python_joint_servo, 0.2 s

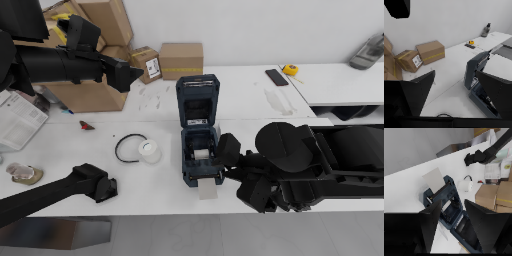R joints 33 42 41 -46 6 -76, 36 -80 176, 15 67 -73, 30 67 68, 46. L joints 44 50 66 -42 12 4, 251 175 339, 74 -51 -43, -55 -83 2, 86. Camera -86 -12 532, 58 3 -81, 4 -100 -1
right.servo_j([0.578, 0.727, 0.717, -0.808, 0.101, -1.322])
right.gripper.move(0.046)
left.servo_j([0.766, 0.877, 1.145, -0.728, 0.216, 0.075])
left.gripper.move(0.086)

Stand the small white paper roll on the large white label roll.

right.servo_j([0.553, 0.842, 0.810, -0.871, 0.105, -1.232])
